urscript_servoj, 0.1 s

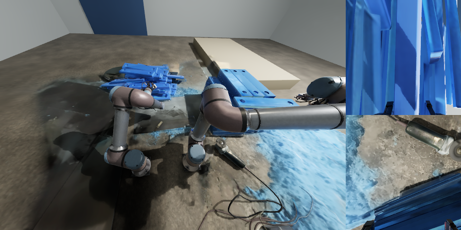R joints -15 -90 72 -75 -76 -77, 71 -731 459, 23 -11 -97, 45 89 0, 87. L joints 72 -47 97 -208 -73 84, 843 167 180, 94 0 -34, 34 0 94, 41. Camera -203 5 893, 63 -9 -77, -9 -99 4
servoj([-0.2540, -1.5686, 1.2511, -1.3004, -1.3273, -1.3356]) # right
rq_move(1) # right
servoj([1.2640, -0.8234, 1.6868, -3.6381, -1.2735, 1.4737]) # left
rq_move(134) # left

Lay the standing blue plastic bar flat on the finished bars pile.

servoj([1.2495, -0.8646, 1.7598, -3.6726, -1.2614, 1.4677]) # left
